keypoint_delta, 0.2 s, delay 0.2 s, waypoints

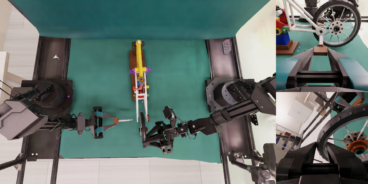R 44 640 -72, -94 18 -28, -2 79 61, 17. L -102 707 15, 100 0 7, 7 2 -100, 27. Camera 793, 2 97 22, 100 -2 0

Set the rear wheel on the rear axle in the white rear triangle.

R497502515498509512498483492 L500500500498498527502499472
